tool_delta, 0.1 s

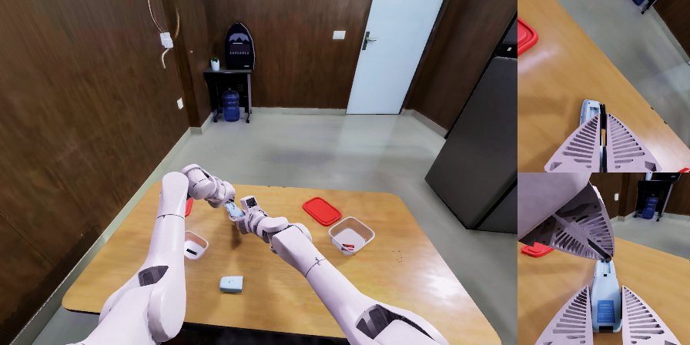R -92 659 614, -43 54 72, 86 0 51, 51. L -124 617 665, 16 77 61, 73 -51 45, 8. Base. Camera 680, 0 58 81, 100 1 0

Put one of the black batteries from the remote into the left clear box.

R500500500500500500461 L508500488500500500494
